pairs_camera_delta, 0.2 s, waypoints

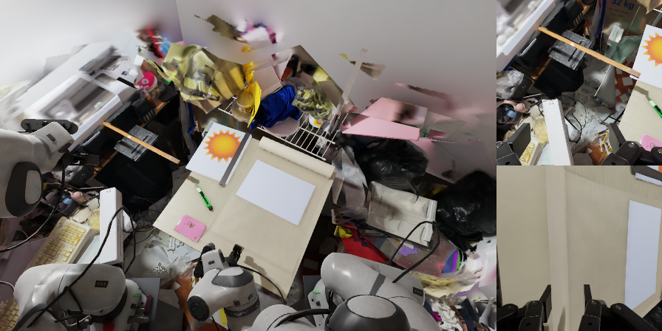R -37 330 1027, 26 -10 96, 37 -91 -20, 37. L -510 -13 837, -4 5 100, 100 2 3, 88. Camera 1116, 2 -53 -85

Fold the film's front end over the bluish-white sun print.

R: position x=+10 y=+7 z=-8 rotation rx=-7.7 ry=-2.0 rz=+1.0 grip=-37 | L: position x=+0 y=+0 z=+0 rotation rx=+0.1 ry=+0.1 rz=+0.0 grip=+1
